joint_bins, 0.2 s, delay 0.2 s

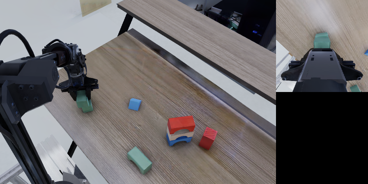R joints 45 13 24 1 54 -8, 208 217 52, 0 -1 -100, 79 -61 1, 29. Camera 38 -180 589, 43 43 -79, 71 -70 0

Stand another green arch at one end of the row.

127 121 123 129 139 126 0
